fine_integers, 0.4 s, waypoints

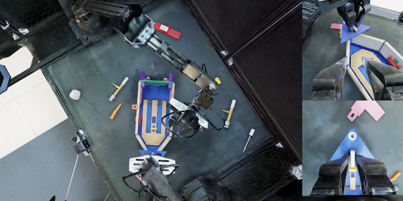R -79 -184 127, 0 0 -100, -82 57 0, 8. L 36 -137 169, -79 -32 -52, -39 92 3, 24. Camera -4 -55 863, 5 8 -100, 85 -52 0
-7943,-18385,12689,-14562,27797,-37,783,3574,-13714,16867,4408,-20803,2095,2401

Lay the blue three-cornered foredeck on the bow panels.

-7797,-18274,11030,-14400,27794,35,0,3573,-13712,16862,4416,-20801,2081,2416
